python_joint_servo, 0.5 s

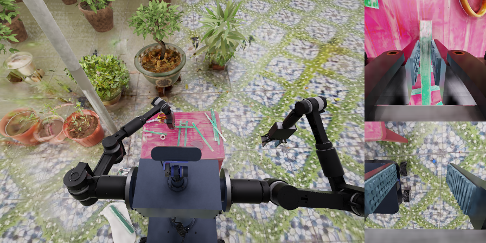R joints 25 -3 -109 99 114 18, 301 -491 323, 1 3 -100, 0 -100 -3, 61. L joints 13 99 -29 106 -66 52, 587 83 43, 25 -5 -97, 97 -3 25, 14. Camera -198 -40 1317, 54 4 -84, 3 -100 -2
right.servo_j([0.444, -0.060, -1.907, 1.722, 1.986, 0.315])
right.gripper.move(0.061)
left.servo_j([0.229, 1.728, -0.506, 1.844, -1.160, 0.903])
left.gripper.move(0.014)

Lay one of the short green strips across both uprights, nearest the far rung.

right.gripper.move(0.064)
left.servo_j([0.249, 1.741, -0.473, 1.848, -1.138, 0.925])
left.gripper.move(0.011)
